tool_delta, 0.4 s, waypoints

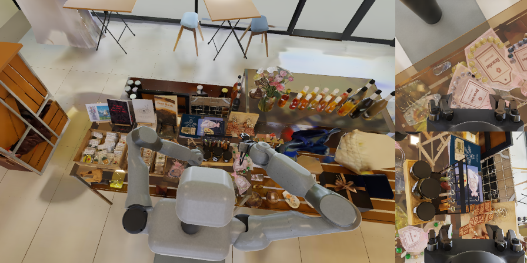R 268 1065 605, -11 77 63, 13 -62 78, 63. L 14 1383 524, 0 100 0, -81 0 59, 68. Camera 1395, 2 85 53, 100 -3 0

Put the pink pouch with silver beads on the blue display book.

R500500500500500500499 L497496498500500500493
